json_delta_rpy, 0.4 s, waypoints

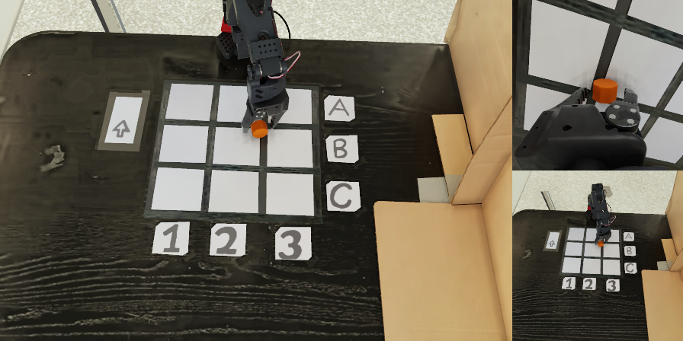R 190 65 22, 1 2 -100, 35 -94 -2, 45. Camera 767 82 803, -52 -2 -85, -10 99 3

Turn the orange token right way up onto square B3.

{"arm": {"position": {"x": 2.7, "y": 0.0, "z": -7.1}, "rotation": {"roll": -7.5, "pitch": 19.8, "yaw": -1.0}}}
